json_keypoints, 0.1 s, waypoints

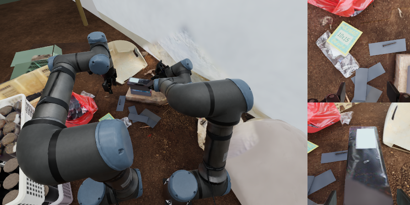R 651 -85 169, 20 72 -66, 96 -27 0, 88. L 513 139 281, -1 0 -100, 97 -24 -1, 65. Camera -106 -62 919, 62 -4 -79, -7 -100 0
{"right": {"points": [627.0, -170.9, 248.3, 599.3, -70.0, 168.7, 702.9, -99.0, 168.6]}, "left": {"points": [513.4, 139.2, 401.5, 553.8, 128.6, 281.2, 471.2, 149.1, 281.7]}}

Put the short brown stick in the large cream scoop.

{"right": {"points": [613.7, -224.8, 291.9, 586.4, -123.2, 213.1, 690.0, -152.2, 213.1]}, "left": {"points": [455.7, 62.2, 334.7, 478.6, 59.0, 214.6, 431.1, 64.5, 214.9]}}
